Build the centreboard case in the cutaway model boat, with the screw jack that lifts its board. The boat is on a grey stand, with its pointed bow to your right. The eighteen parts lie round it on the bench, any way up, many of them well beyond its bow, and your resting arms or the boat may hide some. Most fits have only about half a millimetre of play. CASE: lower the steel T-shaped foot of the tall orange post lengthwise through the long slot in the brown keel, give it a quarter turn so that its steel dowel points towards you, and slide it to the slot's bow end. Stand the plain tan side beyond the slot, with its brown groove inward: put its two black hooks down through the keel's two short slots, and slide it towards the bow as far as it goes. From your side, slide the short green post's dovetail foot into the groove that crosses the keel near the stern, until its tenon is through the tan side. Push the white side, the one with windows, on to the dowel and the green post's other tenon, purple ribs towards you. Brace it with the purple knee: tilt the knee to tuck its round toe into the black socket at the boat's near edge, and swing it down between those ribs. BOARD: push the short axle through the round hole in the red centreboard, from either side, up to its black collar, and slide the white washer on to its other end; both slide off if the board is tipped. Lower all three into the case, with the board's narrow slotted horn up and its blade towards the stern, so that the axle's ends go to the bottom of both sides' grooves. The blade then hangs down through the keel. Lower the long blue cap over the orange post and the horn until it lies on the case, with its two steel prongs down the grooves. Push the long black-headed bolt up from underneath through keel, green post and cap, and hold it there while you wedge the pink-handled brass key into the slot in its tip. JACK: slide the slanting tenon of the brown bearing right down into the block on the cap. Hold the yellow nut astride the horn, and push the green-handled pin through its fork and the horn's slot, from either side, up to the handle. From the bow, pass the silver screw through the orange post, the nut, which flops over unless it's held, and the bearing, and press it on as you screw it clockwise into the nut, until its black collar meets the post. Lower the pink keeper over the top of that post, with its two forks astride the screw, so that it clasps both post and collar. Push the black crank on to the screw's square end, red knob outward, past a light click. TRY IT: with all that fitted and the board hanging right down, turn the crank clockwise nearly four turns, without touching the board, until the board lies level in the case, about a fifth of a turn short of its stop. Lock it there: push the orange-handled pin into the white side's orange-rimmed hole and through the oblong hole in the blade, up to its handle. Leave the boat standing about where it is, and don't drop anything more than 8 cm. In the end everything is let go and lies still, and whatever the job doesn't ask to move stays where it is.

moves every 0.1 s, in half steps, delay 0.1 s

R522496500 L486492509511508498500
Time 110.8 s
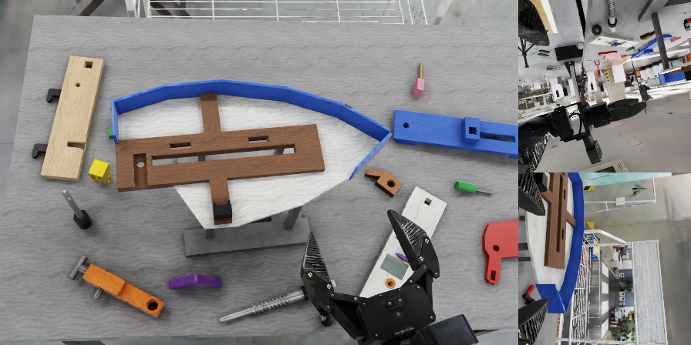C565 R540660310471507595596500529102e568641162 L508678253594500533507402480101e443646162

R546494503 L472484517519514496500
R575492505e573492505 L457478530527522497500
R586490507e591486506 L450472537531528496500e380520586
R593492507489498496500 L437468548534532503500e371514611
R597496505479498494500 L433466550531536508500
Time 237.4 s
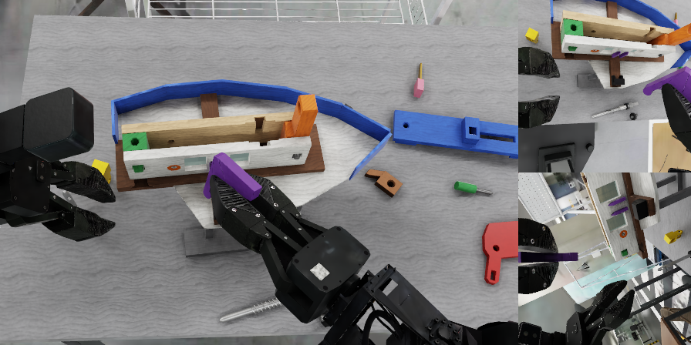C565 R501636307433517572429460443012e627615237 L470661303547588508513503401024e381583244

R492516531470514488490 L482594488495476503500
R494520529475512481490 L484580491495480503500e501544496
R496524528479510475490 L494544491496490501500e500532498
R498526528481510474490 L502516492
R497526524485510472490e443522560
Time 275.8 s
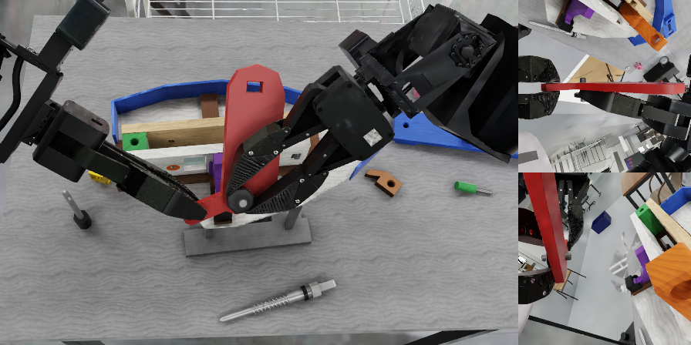C565 R506638300428553454570557456028e609596272 L498641297583545468518423439009e395593261

hold
R500502502500500500514
R500502502500500500512
R500500502500502500509
hold
hold
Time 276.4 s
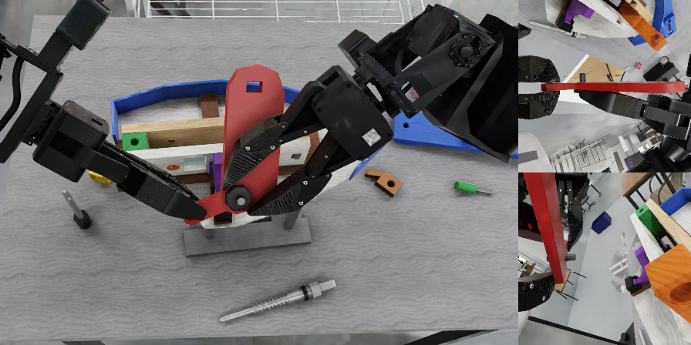C565 R506638300428553454570557456038e609596272 L498641297584545468518423439009e395593261

hold
hold
R506494499
R513486497
R520472494
R522462490
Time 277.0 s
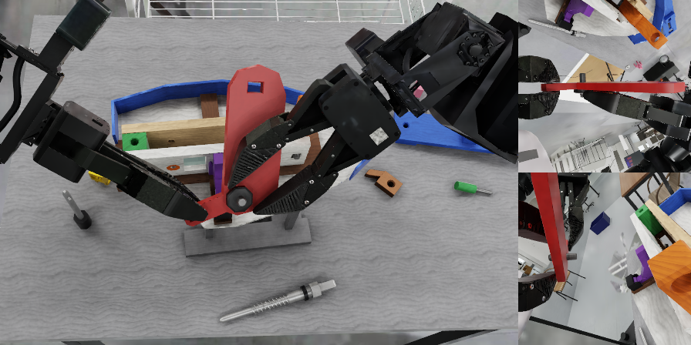C565 R508636300428553455569556455039e611595271 L498640297584544468518422439009e395593261

R522460490
R521464488
R512480492
R503492496
hold
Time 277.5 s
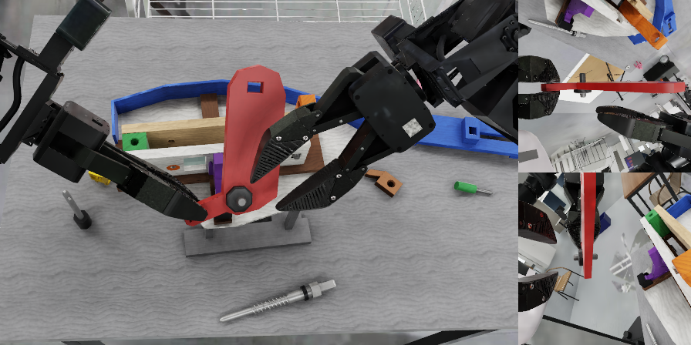C565 R512629299428553455569557455039e615592267 L498641297584544468518423439009e395593261

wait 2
R517508495496504501500
R536518495491510504500
R558532494485518505507
R569540490480522506507
R584546489478528506505
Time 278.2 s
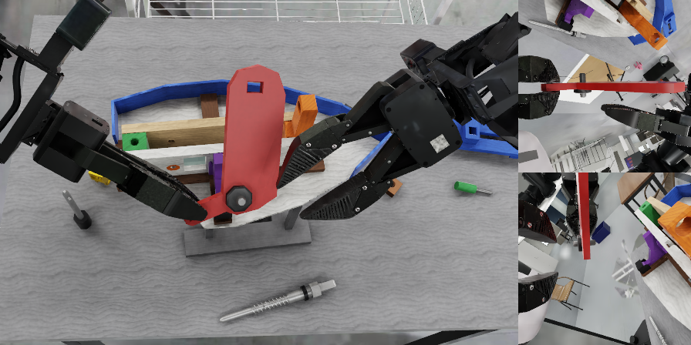C565 R521633298422547458563555445042e620594260 L498641297584545468518423439009e395593261

R590552488476530505500
R596554489474534505500
R596556489473538503500
R598556489474540499500
R598554489474538499500
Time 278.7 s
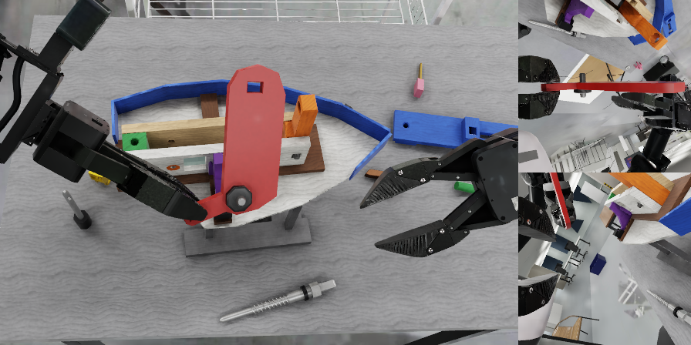C565 R545645296410537475540542419045e631595241 L498641297584545468518423439009e395593261

R598554489472540496500
R598556489473542492500
R598556487473542490500
R598554487472542488500
R600556490472542486500
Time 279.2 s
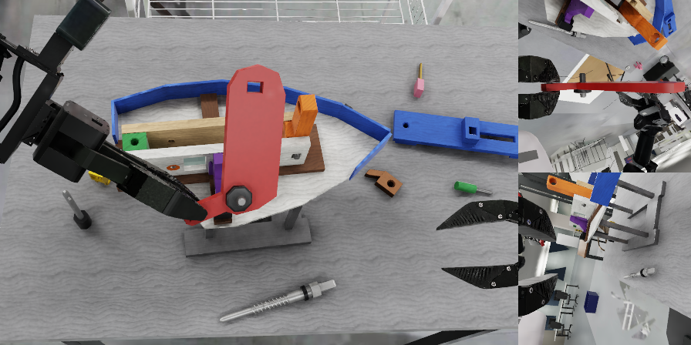C565 R570659294408539501507519402045e636592223 L498641297584545468518423439009e395593261

R598554489473542484500
R598554487471542482500
R597552487473542480500e499458465
R594550491476540477500e499456475
R595552487473538474500
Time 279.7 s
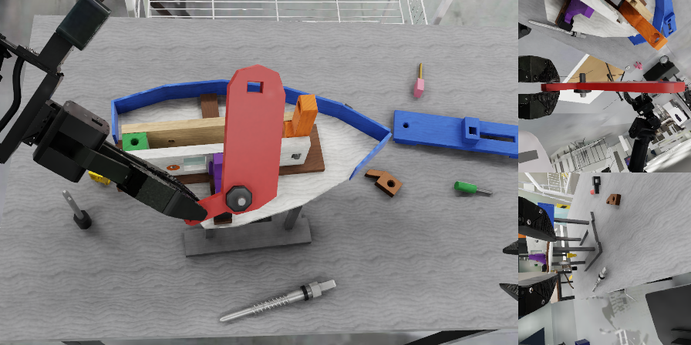C565 R596673292421556524470497405045e637584211 L498641297584545468518423439009e395593261

R590548488475536474500
R588546489477534475500
R586544489479532473500
R584542491479530473500
R580542490481528474500
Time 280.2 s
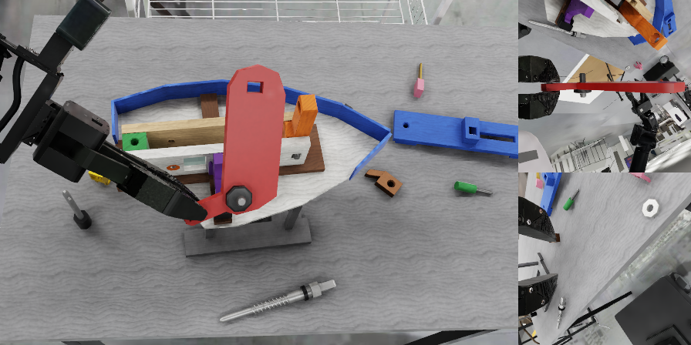C565 R620686289447579530439489422045e636578206 L498641297584545468518423439009e395593261

R579540492481526472500e500486518
R578540489481526472500e501490525
R575540491481524472500
R563546492483520474500
R553548501488516477500
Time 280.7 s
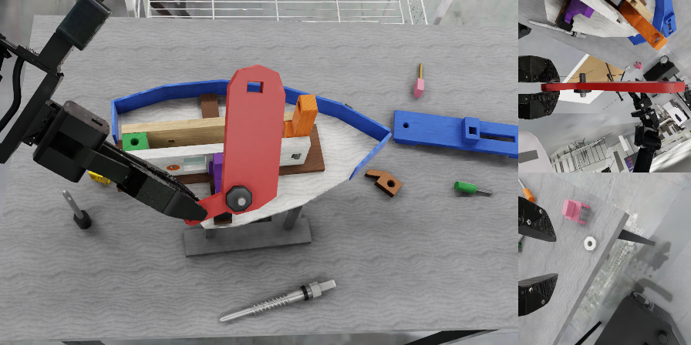C565 R641697287476594525420496440045e636577210 L498641297584545468518423439009e395593261

R528550504492508488500
R509550508497502495500
R502532502
R501512496
R504500499
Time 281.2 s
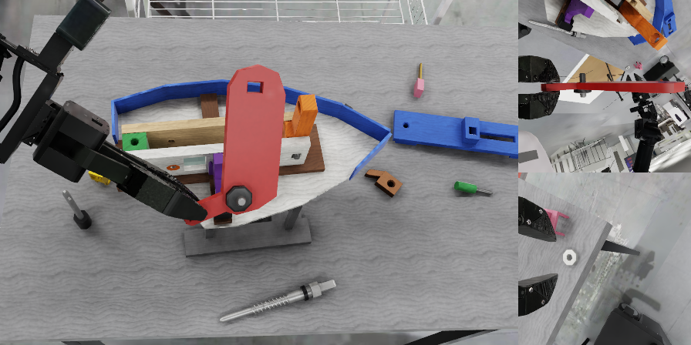C565 R646707288485596522417500445045e637583217 L498641297584545468518423439009e395593261

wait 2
R500518498498502500500
R500536500
R494548499
R496548501
R497538504
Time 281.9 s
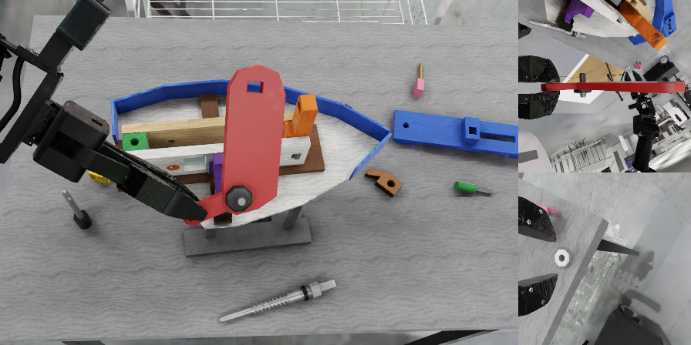C565 R646713288485597521416500445045e637586219 L498641297584545468518423439009e395593261

R497530504
R500516500
R498506498
R502502498500502500460
R500502498500502500460
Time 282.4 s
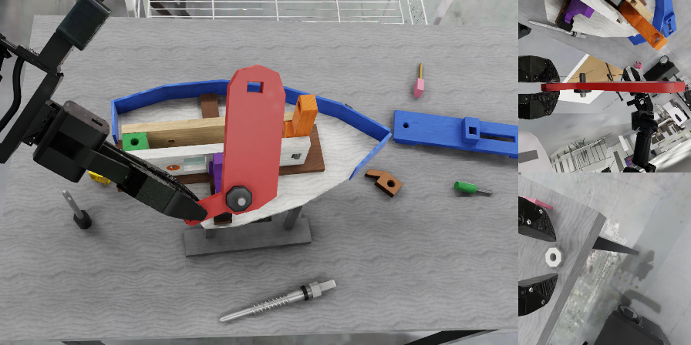C565 R645718289485597521416499445040e636590222 L498641297584545468518423439009e395593261

R500502498500500500465
R500502498500500500473
R500502498500500500473
R500502498500500500473
R500490498
R500480498
R500464500
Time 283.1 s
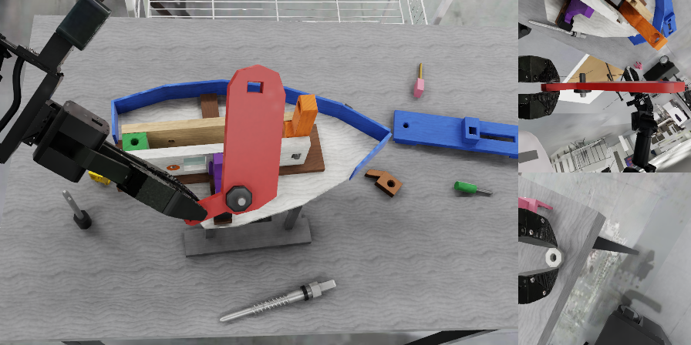C565 R645717289485597521416499446028e636589221 L498641297584545468518423439009e395593261

R499452504
R499450504
R497452504
R497472504
R499488504
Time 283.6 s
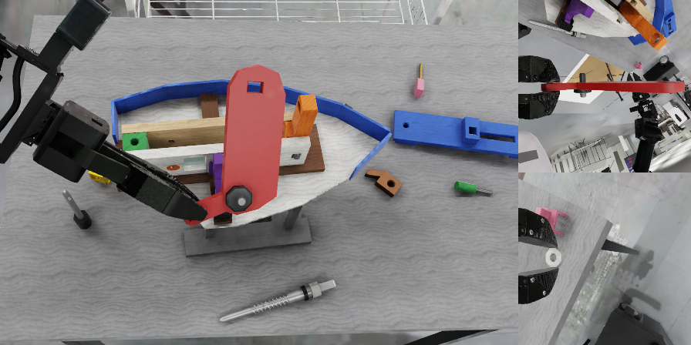C565 R645707289486597521416499446028e637583217 L498641297584545468518423439009e395593262

hold
hold
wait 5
L498502498502508502492
L497504495501516506492
L499504496502524509492
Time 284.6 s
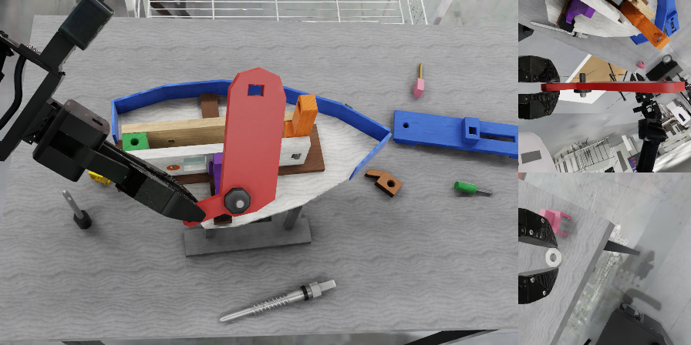C565 R645706289485597522416499446028e637583217 L497641297582546465517423438009e397592263

L499504496504530509492
L497506495506532509492
L497508495506534511492
L496508497508534512492
L497506495508534512492
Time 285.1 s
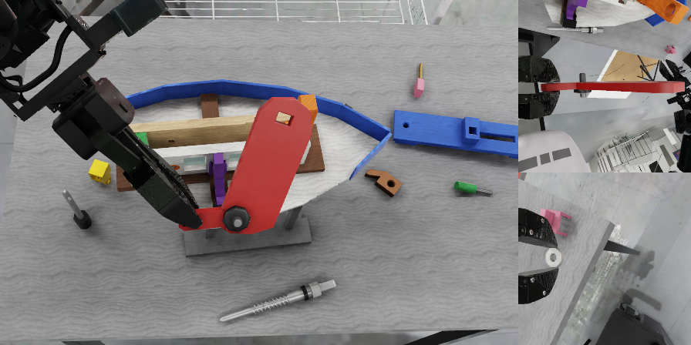C565 R645706289485597522416499446028e637583217 L497643295565554446504426432009e408587272

L495506497508534512492
L496506497508536510492
L496506497508536510492
L496506497510534512492
L498504500510536510492
